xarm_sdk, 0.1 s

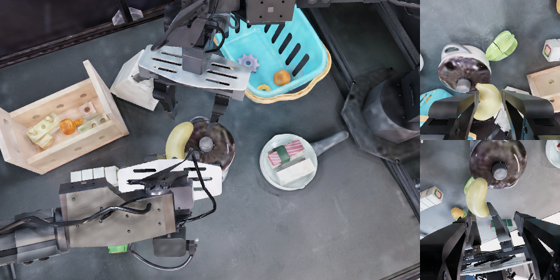R 82 -43 199, -27 14 -95, -59 -81 5, 51. L 43 5 129, 41 -13 -90, 32 95 1, 31. Camera -97 -1 704, 25 -10 -96, -35 -94 1
right.set_servo_cartesian([82.1, -42.6, 199.0, 177.0, 17.4, -36.9])
right.set_gripper_position(684)
left.set_servo_cartesian([43.1, 5.1, 129.4, 179.7, 25.4, 161.3])
left.set_gripper_position(410)

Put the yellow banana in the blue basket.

right.set_servo_cartesian([81.8, -41.9, 202.1, 177.2, 17.4, -37.0])
right.set_gripper_position(686)
left.set_servo_cartesian([29.9, -16.2, 147.1, 181.4, 26.0, 165.7])
left.set_gripper_position(0)
